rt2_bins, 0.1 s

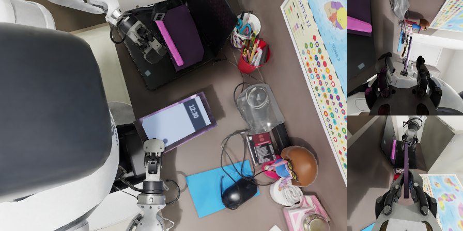R 195 -24 138, 29 96 -1, 1 1 100, 10. L 282 220 146, 52 -82 -25, 22 -16 96, 61. Camera 233 -99 1005, 4 15 -99, 96 -27 0

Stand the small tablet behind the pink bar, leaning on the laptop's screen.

0 135 134 133 127 130 132 255 130 108 133 118 118 109 129
